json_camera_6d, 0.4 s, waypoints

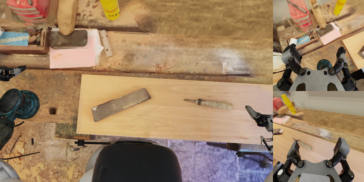R 447 29 963, -33 -84 44, 94 -32 9, 120. L -447 -115 950, 34 -62 71, 90 43 -5, 120. Camera 1194, 0 -17 -99
{"right": {"position": [0.447, 0.029, 0.963], "rotation": [-0.065, -0.439, -0.896, 0.943, -0.321, 0.089], "gripper": 0.120}, "left": {"position": [-0.447, -0.115, 0.950], "rotation": [0.273, -0.652, -0.707, 0.901, 0.430, -0.049], "gripper": 0.120}}

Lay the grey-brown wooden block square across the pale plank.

{"right": {"position": [0.407, 0.031, 0.971], "rotation": [-0.153, -0.599, -0.786, 0.937, -0.341, 0.078], "gripper": 0.080}, "left": {"position": [-0.447, -0.115, 0.950], "rotation": [0.273, -0.652, -0.707, 0.901, 0.430, -0.049], "gripper": 0.120}}
